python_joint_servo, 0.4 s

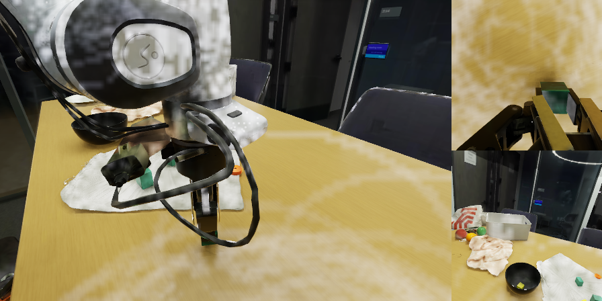R joints 12 -8 -34 -156 -14 150 36, 373 -139 44, -1 -2 -100, 72 70 -2, 29. Camera 161 -338 334, 71 53 -46, 59 -80 -1
arm.servo_j([0.216, -0.139, -0.593, -2.723, -0.247, 2.621, 0.634])
arm.gripper.move(0.029)

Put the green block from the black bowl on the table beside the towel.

arm.servo_j([0.228, -0.122, -0.602, -2.727, -0.206, 2.644, 0.605])
arm.gripper.move(0.000)
